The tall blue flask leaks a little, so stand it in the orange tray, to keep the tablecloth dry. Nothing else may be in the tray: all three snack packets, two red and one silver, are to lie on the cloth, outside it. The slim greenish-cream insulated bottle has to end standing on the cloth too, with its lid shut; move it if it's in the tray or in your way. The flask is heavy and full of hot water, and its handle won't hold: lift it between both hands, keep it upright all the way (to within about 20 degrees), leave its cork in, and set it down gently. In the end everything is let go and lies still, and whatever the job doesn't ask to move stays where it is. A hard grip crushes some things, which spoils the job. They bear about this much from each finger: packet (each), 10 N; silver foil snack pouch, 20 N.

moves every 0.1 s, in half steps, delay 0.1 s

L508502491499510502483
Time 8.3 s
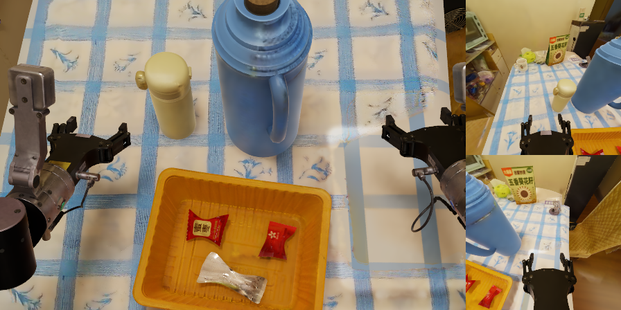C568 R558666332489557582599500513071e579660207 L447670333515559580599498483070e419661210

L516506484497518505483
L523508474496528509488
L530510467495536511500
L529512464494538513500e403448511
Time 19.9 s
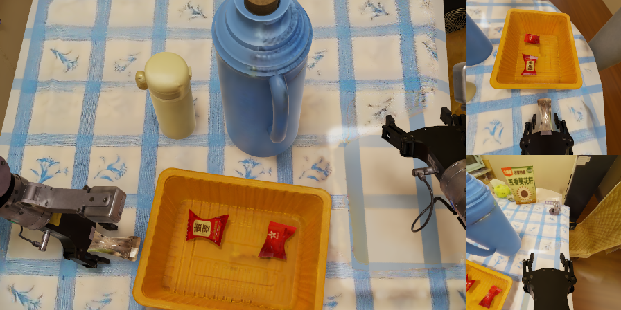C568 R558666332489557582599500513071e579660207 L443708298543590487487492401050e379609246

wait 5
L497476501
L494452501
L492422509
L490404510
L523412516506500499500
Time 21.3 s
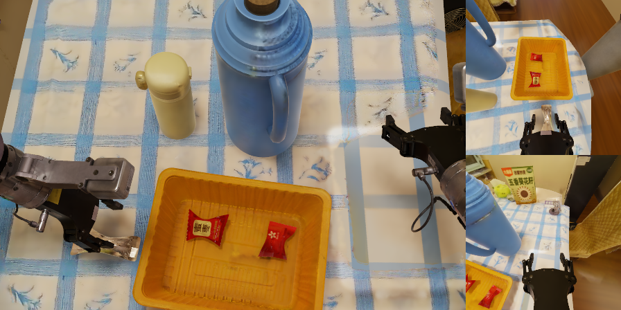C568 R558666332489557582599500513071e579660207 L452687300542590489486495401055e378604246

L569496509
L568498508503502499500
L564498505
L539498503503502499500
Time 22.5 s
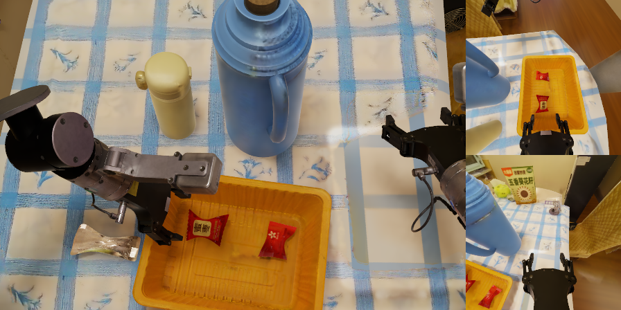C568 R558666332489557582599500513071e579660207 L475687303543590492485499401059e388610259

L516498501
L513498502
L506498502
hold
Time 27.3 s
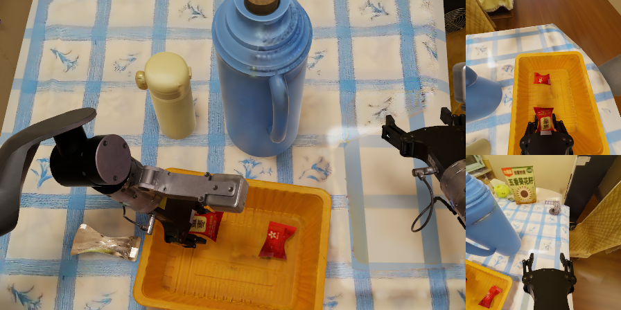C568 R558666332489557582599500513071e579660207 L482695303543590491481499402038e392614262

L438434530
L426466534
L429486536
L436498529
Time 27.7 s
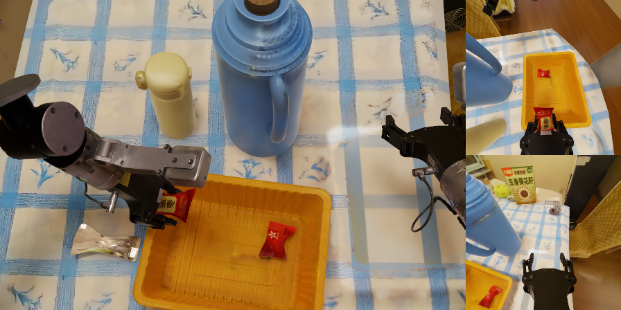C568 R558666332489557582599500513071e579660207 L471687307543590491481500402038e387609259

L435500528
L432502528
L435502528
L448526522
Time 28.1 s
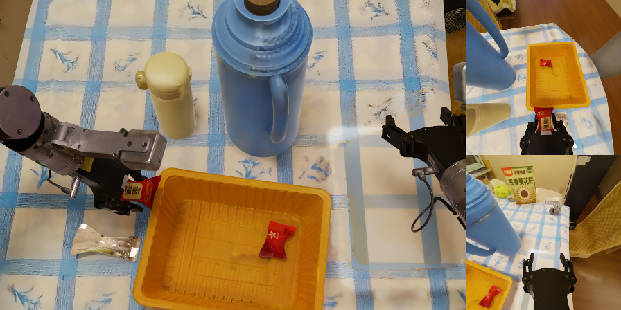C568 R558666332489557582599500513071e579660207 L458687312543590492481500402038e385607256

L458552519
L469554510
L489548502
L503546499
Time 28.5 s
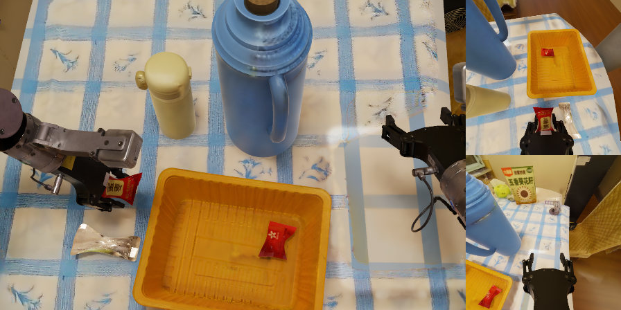C568 R558666332489557582599500513071e579660207 L450695316543590492482500402038e385609256

L508544496
L505536496
L504528498
L504524498
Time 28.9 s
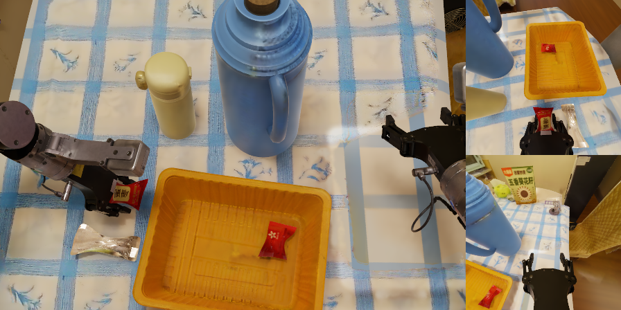C568 R558666332489557582599500513071e579660207 L451703316543590492482500402038e387612257

L503514499
L503512499
L502514501
L503518499
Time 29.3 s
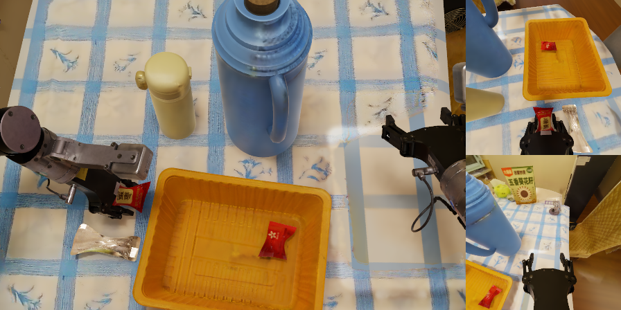C568 R558666332489557582599500513071e579660207 L452706316543590492482500402038e388613258

L503518499
L504514498
L501508498498500499518
L500504500500500500518
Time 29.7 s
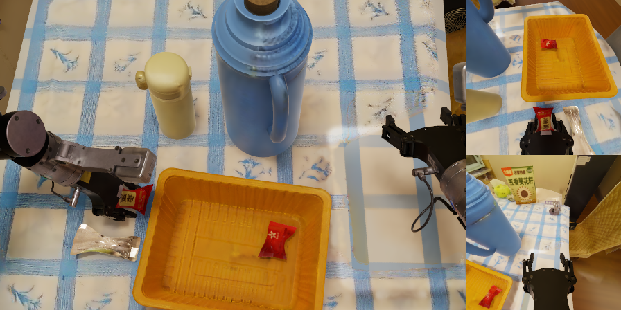C568 R558666332489557582599500513071e579660207 L452708316543590492482500402041e388614258

L500502500500500500513
hold
hold
hold
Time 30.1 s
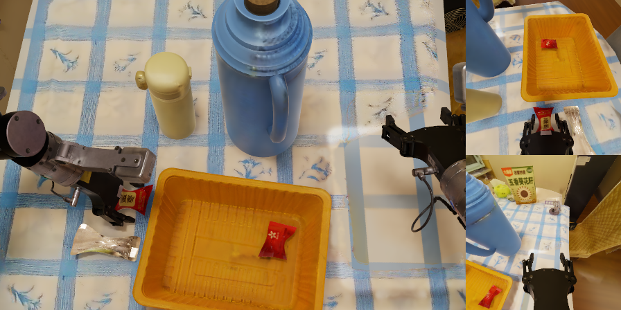C568 R558666332489557582599500513071e579660207 L452709316543590492482500402056e389614258

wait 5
R493502495501492496480 L498488499
R487506491500482490480 L496476499
R481510485499472484487 L493460503
R478510482499466480500 L493450507
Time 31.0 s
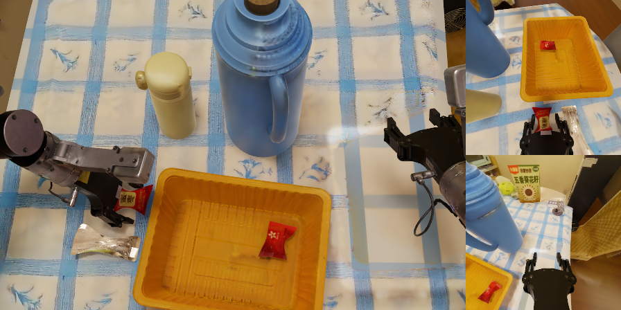C568 R556667331483557580597495525052e587656207 L452705315543590491481499402056e387613257

R478512482499464480500e596442505 L493446507
R478514482499464480500e590438511 L491446506
R481516482499464477500 L493446507502500501515
R478514482500464478500 L494446508502500501515
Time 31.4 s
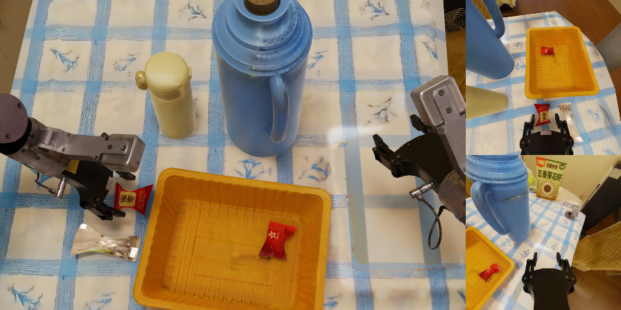C568 R551669328472560575587484546052e601647208 L451697315543590491481499402058e385609256

R478512482499464480500 L498446511501500498510
R480512484499464480500 L498450511501498496500
R481510485499464480500 L499456512501494491500
R480512484499466480500 L499462512501492488500
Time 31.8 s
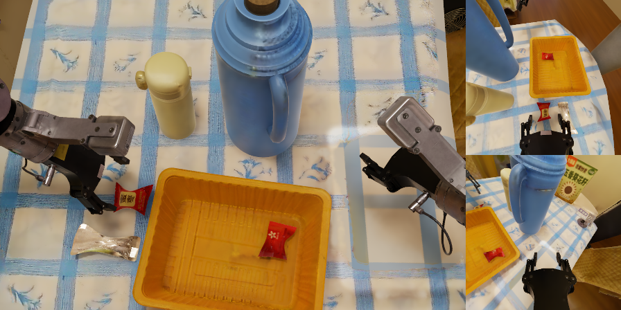C568 R545671324461565566570473567052e612637213 L451687317545589491482499402070e384606255

R479510485500466478500 L499466512500492486500e490482490
R477510484501464481500 L502466511500492486500e491482492
R479508485501464481500 L497468515502492487500
R480510486499466480500 L503468514502492487500
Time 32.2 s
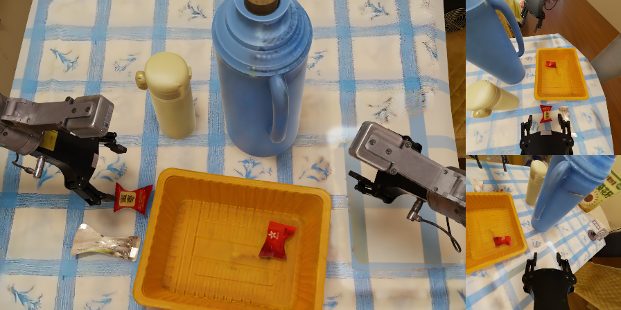C568 R540673320455571555546466582052e617629219 L452680318555583493487501401070e382604253

R477508487501464481500 L503468517502490487500
R477508487501464481500 L504468512500492486500
R480510486501466481500 L503468514500492486500
R477508487501466481500 L503468514500492486500
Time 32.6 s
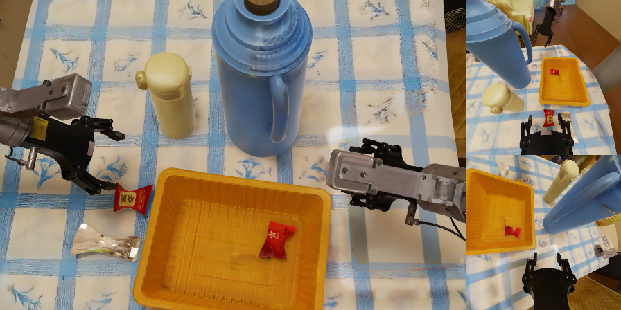C568 R535676316453577543518461590052e617626226 L453674321564577497493502400070e381604251

R475508487501464481500 L506470516500492486500
R473506486500464483500 L506472516500490486500
R475506487500464483500 L509472518501490484500
R475506487501464481500 L509472518500492486500
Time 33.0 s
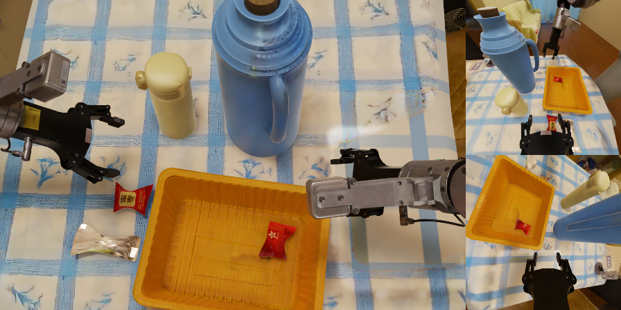C568 R531678312454584530489461592052e616625234 L455668324572570501499502400070e380604250

R473508486501464481500 L511474520500492486500e501494503
R471508485500464483500 L514472522500492486500
R473508486500466483500 L516474523502492487500
R475508487502466482500e482478551 L519474525502492487500
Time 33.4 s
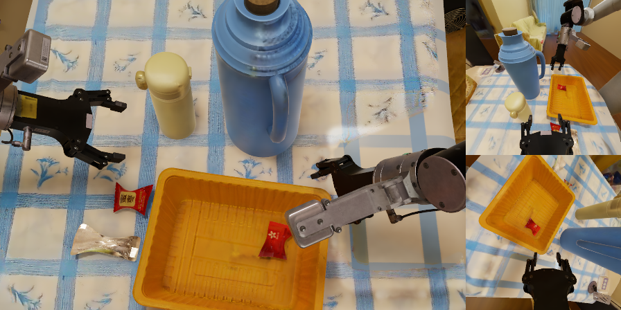C568 R526681309460590518461465585052e612626242 L458662327579561505505502400070e380603251

R473508486502464482500e483472554 L522474528499494487500
R477506487501464481500 L526472530500496490500
R475506487501464481500 L529472532501496491500
R475508487501464481500 L529472535501494491500
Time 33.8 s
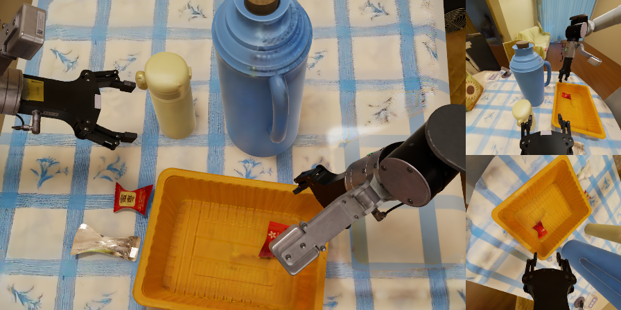C568 R521683305468594509437471572052e607622252 L463657333583554508509501400070e382604253

R474508485500464483500e469466556 L530474538500494490500
R474508485498464482500e467456558 L531476536500496490500
R488502499502478487500 L519486522
R488502496502482489500 L515488520501496496500
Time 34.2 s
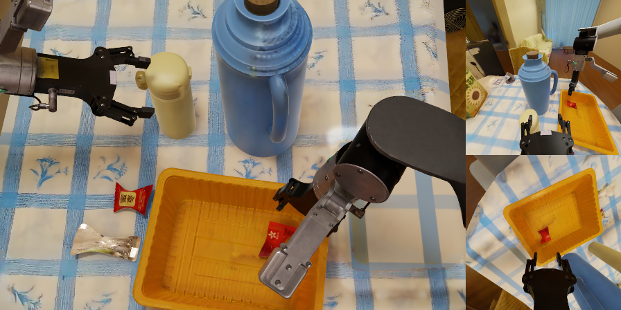C568 R516685302478598502418481554052e601618262 L469653339587549510512500401070e386606258

R488506492501478488500 L516486523
R482506490500478490500e474462538 L521486522501498496500
R491504496500488493500e484454530 L513490514
R496500502503490492500 L509492511
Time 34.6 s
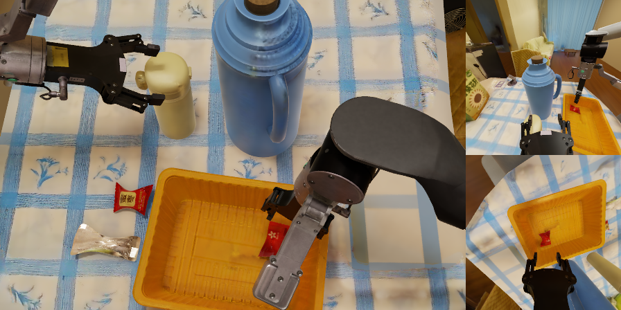C568 R513686300485599499411486543052e597615267 L472651342588546512514499401070e388606260

R494502498502488494500 L508492513501498498500
R493502495500488493500 L511490515501498496500
R495502497500490493500e481460524 L510492514
R492502497499488494500e480450525 L509494511
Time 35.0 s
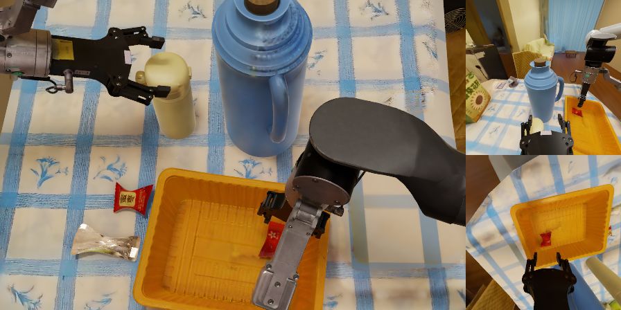C568 R512686298489599499407490536052e594611271 L474650345588545513515499401070e389607262

R496500502503488492500 L510494510501498498500
R496502502501492496500 L507492507
L504494505
Re495480507 L502498501
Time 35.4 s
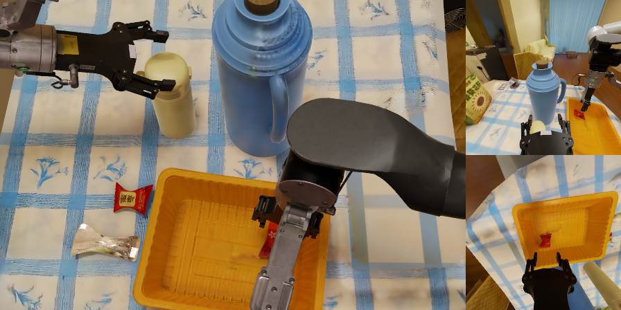C568 R511687298492600498405493530052e591605274 L475649346589544514516500401070e390607263

Re497480505
R502498504
hold
hold
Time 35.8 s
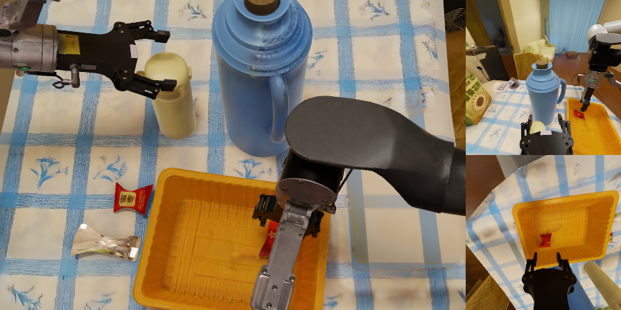C568 R511687298493600498405493530052e590603275 L476649346589544514515500401070e390607263

hold
hold
hold
hold
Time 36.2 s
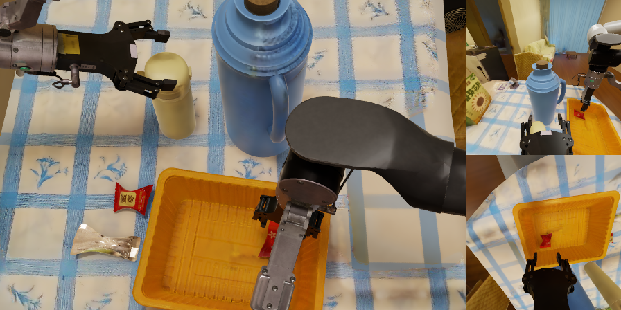C568 R511687298493600498405494530052e590603275 L476649346589544514516500401070e390607263

hold
R496516499500504500500
R494534498500508500500
R493556495500510500500
R493562495500508500500e478498511
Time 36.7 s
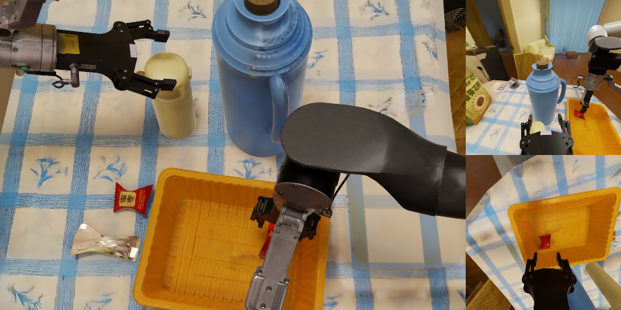C568 R510691299492600499406493533052e589604275 L475649347589544514516500401070e390607263

R497546493498506499500e478486514
R503534502
R501532503
R501534498
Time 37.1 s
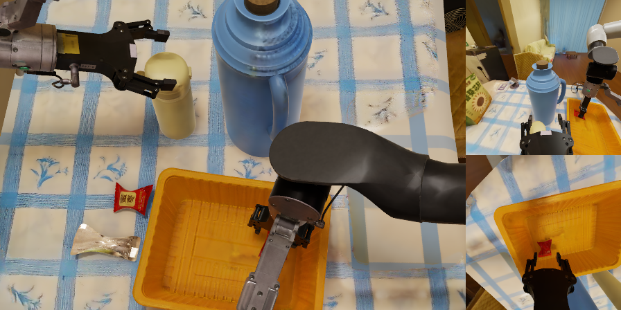C568 R509700298492600499407493537052e586604277 L475649347589544514516500401070e390607263

R499528497e488498506
R499522497e487494508
R502514501
R503512502
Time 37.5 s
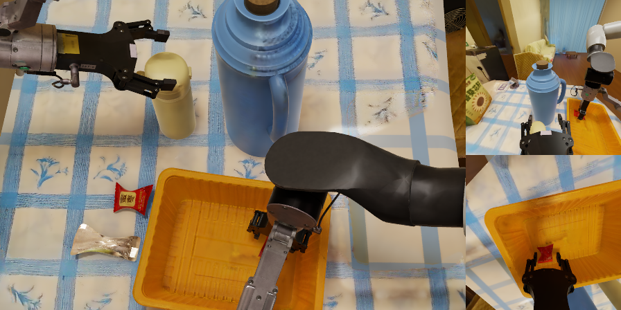C568 R509705298492600499407493537052e584605278 L475649347589544514516500401070e390607263

R500514500
R501518498
R499518497
R501512498
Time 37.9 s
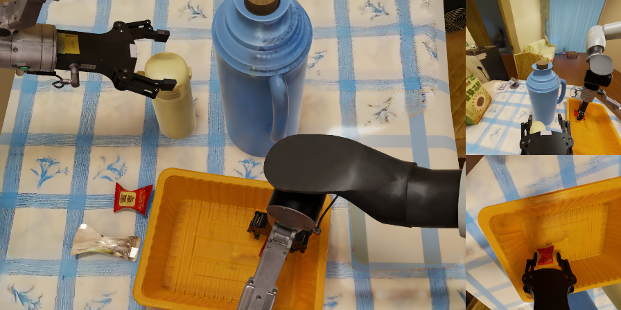C568 R509707298492600499407493537052e583606278 L475649347589544514516500401070e390607263

R500504500500498500495e495492504
R500502500500498500495e495492504
R501500503501500498495
R502500501500500500495
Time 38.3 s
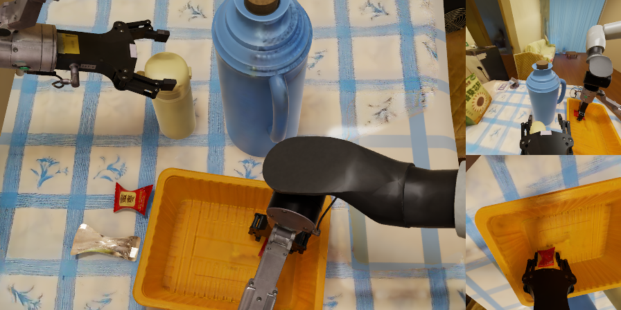C568 R509709298492600499407493536047e582605278 L475649347589544514516500401070e390607263

R500500500500500500495
R502500501500500500495
R502500501500500500495
R500500500500500500495
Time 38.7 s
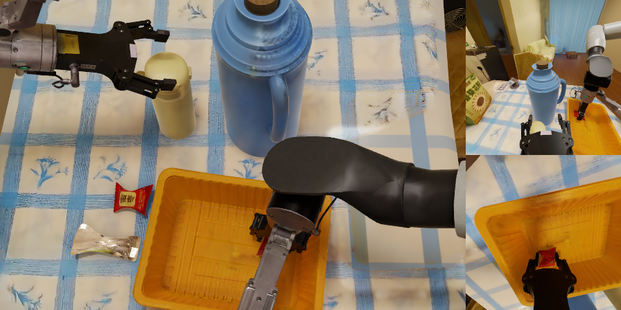C568 R509709298492600499407493536042e582605278 L475649347589544514516500401070e390607263

hold
hold
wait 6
R502472501500500500495
R502442501500500500508
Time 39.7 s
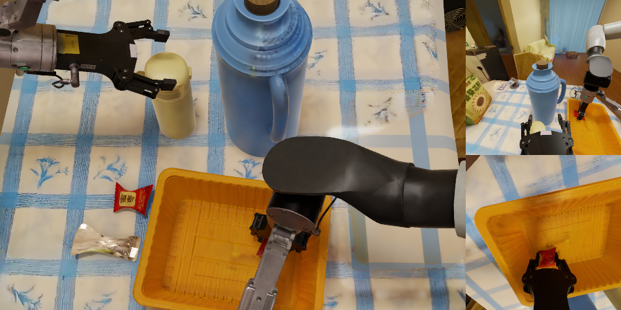C568 R509708298493600499407494536039e583604278 L475649347589544514516500401070e390607263

R505406503
R512388501
R537418503503514499500
R558456504503530499500e554456471
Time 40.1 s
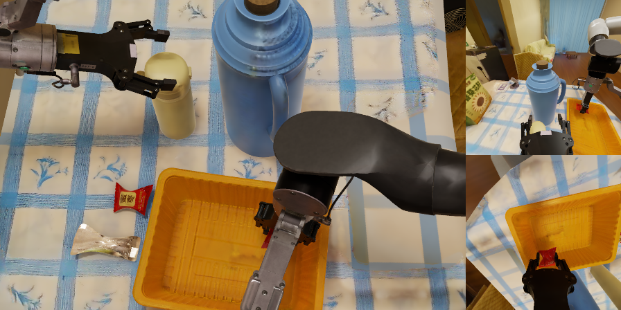C568 R512691298493600499408494538039e588597276 L475649347589544514516500401070e390607263

R548484497500524500500e538466477
R552490499502520501500
R562496494500526500500
R564500495500526500500
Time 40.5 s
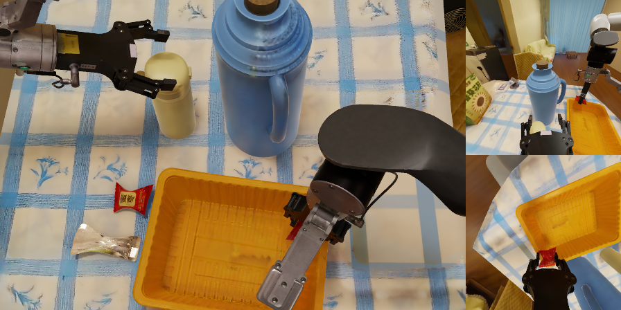C568 R522687298493600501416493554039e597591271 L475649347589544514516500401070e390607263

R559500495500526500500
R567502495500530500500
R557502495499526502500
R549522495499522502500e528496470
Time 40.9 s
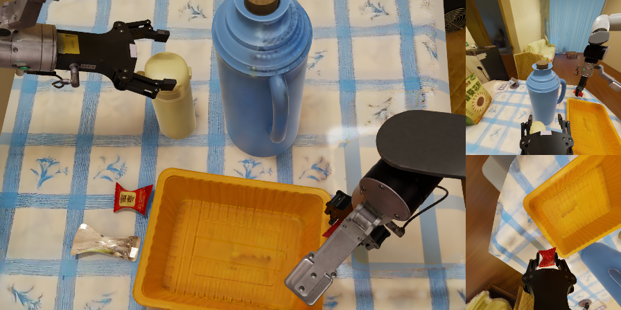C568 R535687297493600502429494570039e606591263 L475649347589544514516500401070e390607263

R548542497500520500500e521504476
R539536496498514499500
R518542495498506499500
R503548499
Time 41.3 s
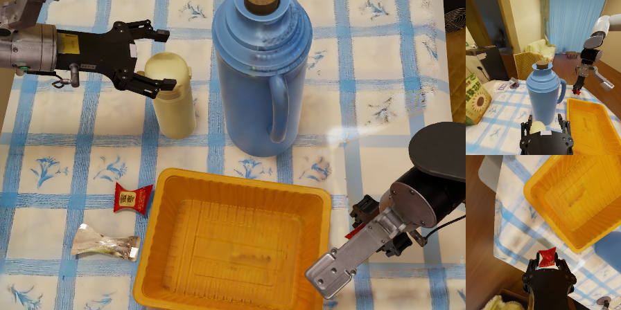C568 R543694297493600503437493578039e610592259 L475649347589544514516500401070e390607263

R501550496
R499540497
R498534496
R499526497
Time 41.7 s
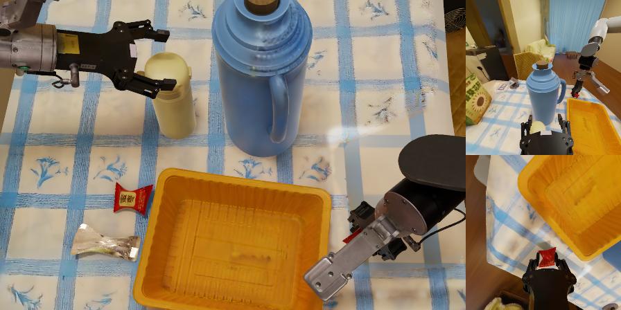C568 R544702297493600503438493578039e609595261 L475649347589544514516500401070e390607263

R499520497
R498516499
R498516499
R499516497
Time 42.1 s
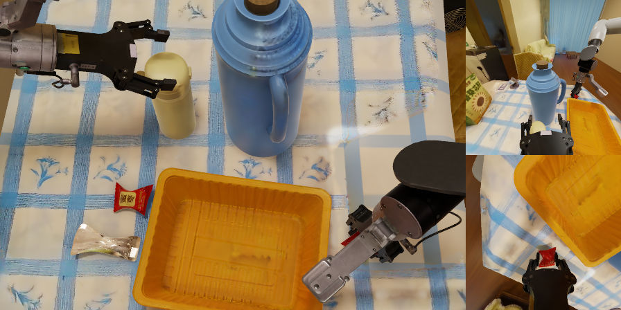C568 R544706297493600503438494578039e608597262 L475649347589544514516500401070e390607263

R499518497
R497516498
R498508499500500500518
R498502499500500500518
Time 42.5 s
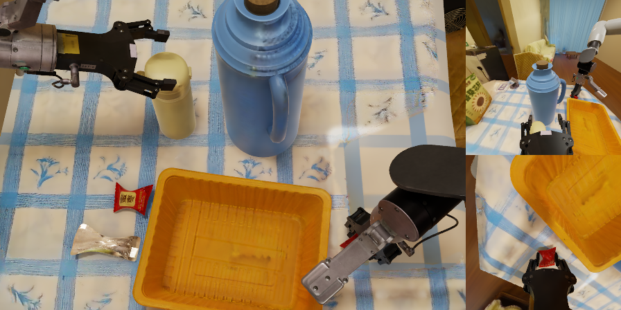C568 R544708297493600503438494578041e607599262 L475649347589544514516500401070e390607263

R498502499500500500512
hold
hold
hold
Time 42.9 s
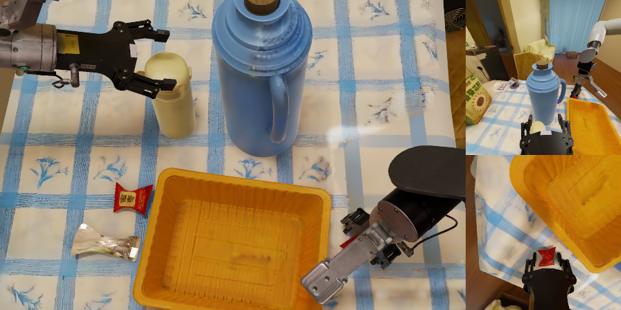C568 R544709297493600503438494578055e607598262 L475649347589544514516500401070e390607263

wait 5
R502470501
R503442499
R500424507
R499422509
R499420512
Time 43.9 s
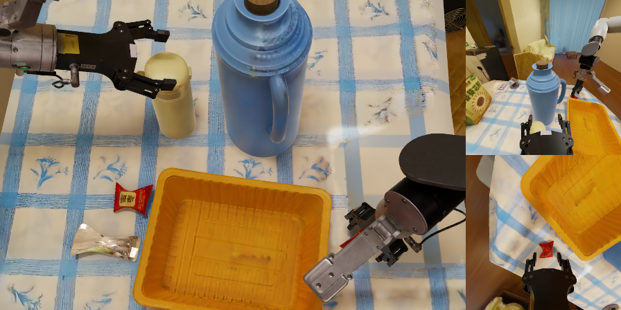C568 R544699297494600502438495578055e609594260 L475649347589544514516500401070e390607263

R499446509
R495450521498506513500
R494444530491514523500
R497442554492522529515
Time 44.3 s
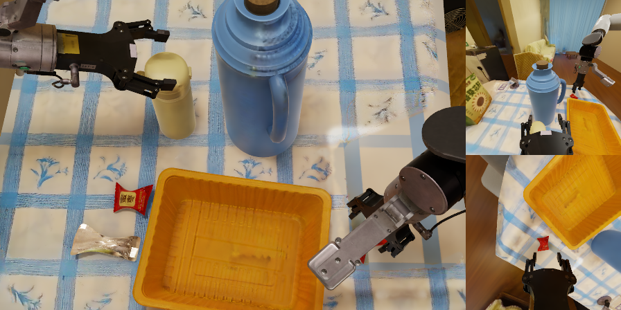C568 R543687299488599500440493580055e612590257 L475649347589544514516500401070e390607263

R495450560491522530515
R494454561490522532510
R494456561490522532500 L500498500
R495458560488522531500
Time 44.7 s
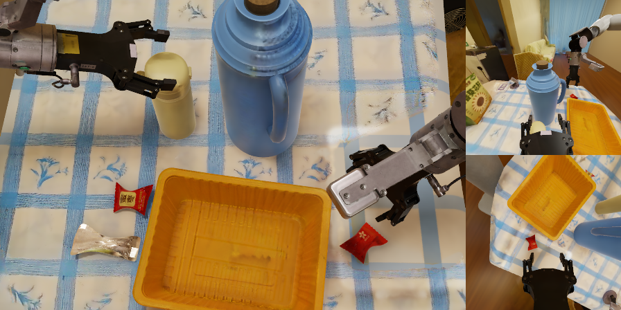C568 R540677310465594496455487588070e614590255 L475649347589544514516500401070e390607263

R495458560488522531500
R492458560488520531500
R492458560488520531500
R492458560488522531500
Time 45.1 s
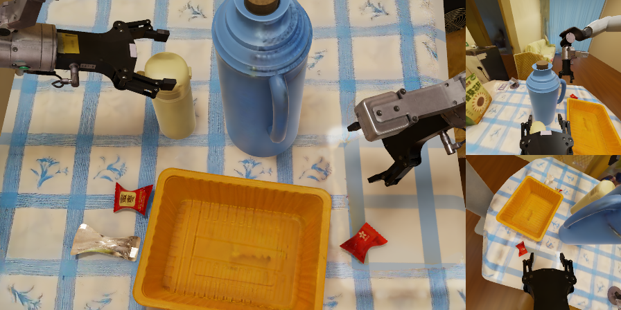C568 R538668321444583495472486595070e612593256 L475649347589544514516500401070e390607263

R491458559488522531500
R492460558488520531500
R492460558489520534500
R493462553490518529500
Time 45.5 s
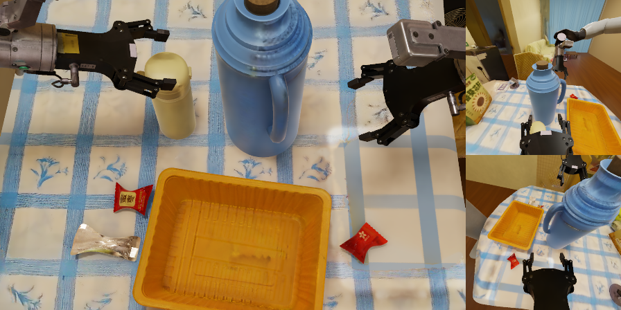C568 R536659333426567499489490599070e610596260 L475649347589544514516500401070e390607263

R494470544491516523500
R492474536494512520500
R498486520495506511500
R499488516496506509500
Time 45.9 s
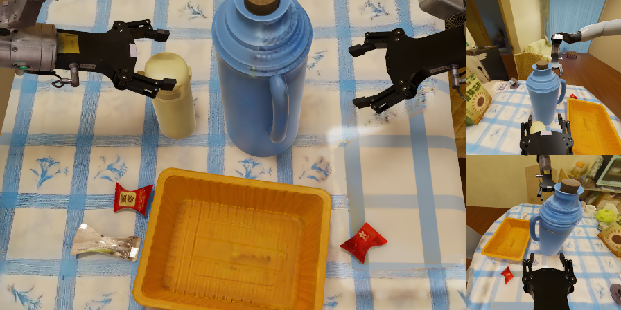C568 R535653342416555503501495600070e606599263 L475649347589544514516500401070e390607263

R496484517496506512500
R498486518498506511500e492496509
R497488515497504508500e492494509
R498490513497504505500
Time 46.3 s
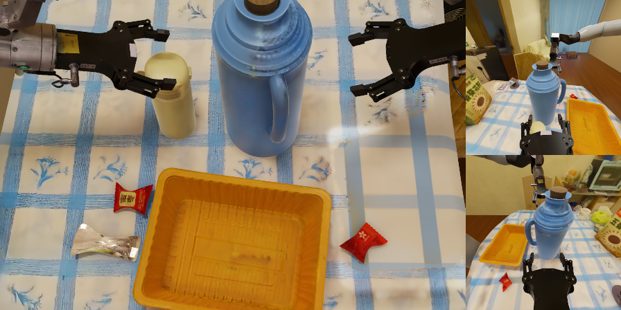C568 R534651345413548506506498600070e605600264 L475649347589544514516500401070e390607263

R496488512498504506500
R498488511497504508500
R498490511497504508500
R498494506
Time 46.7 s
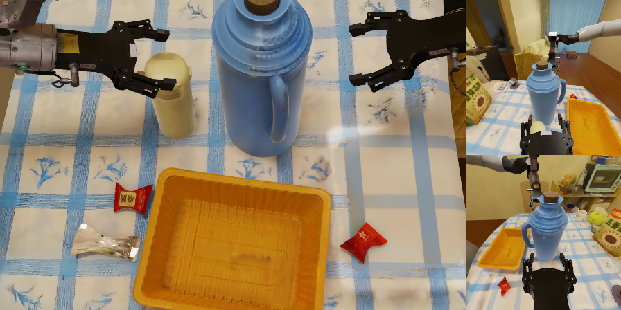C568 R534649348411545507508500600070e604600265 L475649347589544514516500401070e390607263

hold
hold
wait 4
R483498503 L517498504
R468496507 L536496508
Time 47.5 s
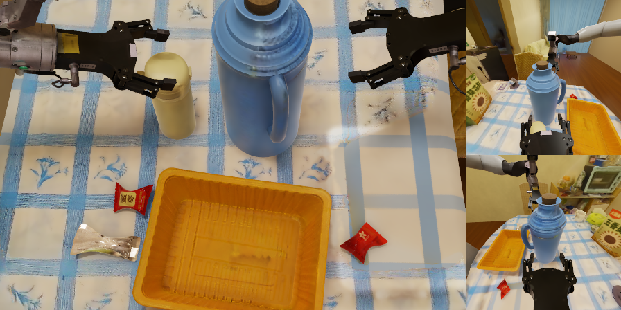C568 R534648348411544508509501600070e603600266 L476649347589544514516500401070e391607263

R454494507 L552494509
R454492507 L552494509
R459494506 L545494509
R472494505 L529496508
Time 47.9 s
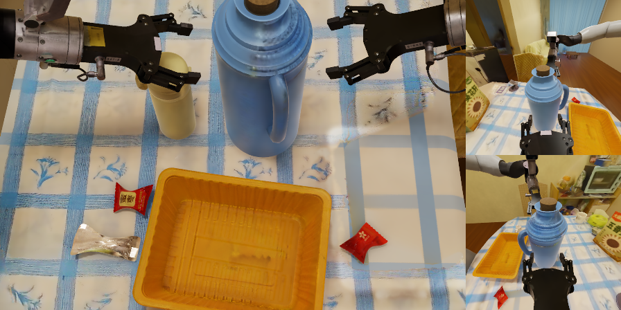C568 R525648350411544508509501600070e601600268 L485648349589544514516500401070e394607267

R476496503 L523498506
R479496502 L521500505
R480498501 L522500503
R484498501 L515500503
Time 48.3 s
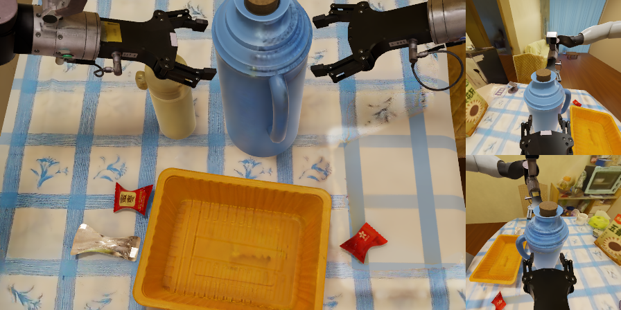C568 R521648350411544508509501600070e599600269 L490647349589544514516500401070e397608269

R486496500 L513500502
R484496499 L514498500499500497500
R482494498502498501500 L517496500
R484494499 L516498499
